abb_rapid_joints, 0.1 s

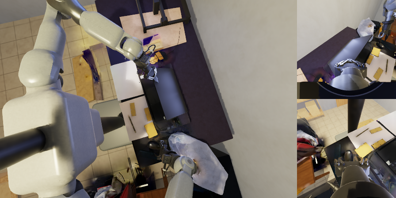R joints 50 57 -133 91 18 39 -38, 343 -237 67, -37 17 -91, 43 90 -1, 79. L joints -14 -15 61 -116 -68 41 9, 454 187 200, 41 -45 -79, -75 -66 -1, 0. Camera 345 -11 989, 3 13 -99, 97 -24 0
T_ROB_R: MoveAbsJ [49.8,56.9,-132.6,90.5,17.5,38.7,-38.0], vmax, fine, tool0;
T_ROB_R: g_MoveTo 79.2;
T_ROB_L: MoveAbsJ [-13.7,-15.0,60.8,-115.7,-68.1,41.1,9.0], vmax, fine, tool0;
T_ROB_L: g_MoveTo 0.0;

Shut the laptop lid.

T_ROB_R: MoveAbsJ [47.7,56.0,-130.4,87.7,15.6,41.5,-39.2], vmax, fine, tool0;
T_ROB_R: g_MoveTo 79.8;
T_ROB_L: MoveAbsJ [-7.3,-14.6,63.2,-120.2,-73.4,38.3,-5.0], vmax, fine, tool0;
